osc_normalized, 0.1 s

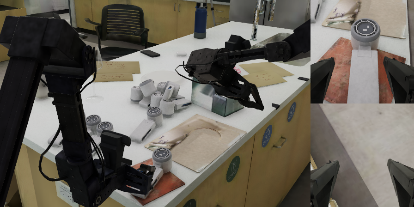R 502 -249 194, 13 -81 -57, -96 -24 12, 62. L 412 64 77, 79 -56 -24, -57 -82 0, 62. Camera -285 107 577, 90 -10 -42, -11 -99 0

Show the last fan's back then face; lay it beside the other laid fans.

[0.000, 0.000, 0.000, 0.000, 0.000, 0.000, -0.99, -0.003, -0.010, -0.029, 0.004, 0.009, -0.004, -1.00]
